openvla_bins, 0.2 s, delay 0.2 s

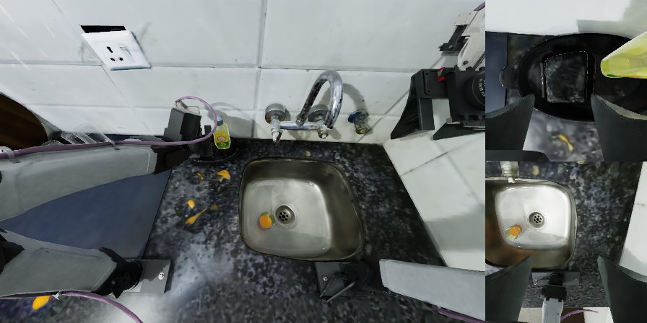R 360 -61 322, 1 9 100, 100 1 -1, 87. L -167 -53 584, -4 -32 95, 100 -2 4, 75. Camera 543, 0 -51 -86

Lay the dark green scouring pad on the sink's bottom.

128 128 128 128 128 128 255 128 128 128 129 128 128 218
